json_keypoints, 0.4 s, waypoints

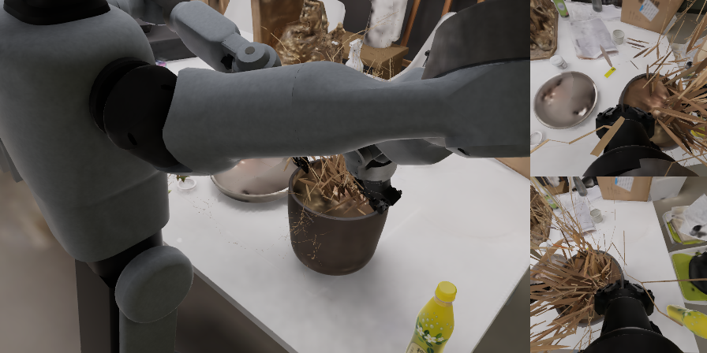R 436 -272 189, 43 10 -89, -2 -99 -13, 9. L 437 -61 186, 41 -12 -90, -2 -99 12, 9. Camera -234 -636 806, 55 59 -59, 73 -68 0
{"right": {"points": [383.5, -284.1, 296.7, 436.0, -257.4, 191.1, 435.3, -285.9, 187.5]}, "left": {"points": [387.3, -47.2, 294.9, 436.4, -75.7, 188.2, 437.0, -47.0, 184.7]}}

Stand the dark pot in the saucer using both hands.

{"right": {"points": [383.3, -281.6, 304.6, 435.7, -259.3, 198.5, 435.3, -279.2, 196.0]}, "left": {"points": [388.7, -50.3, 304.7, 438.4, -74.5, 197.7, 438.8, -54.6, 195.3]}}
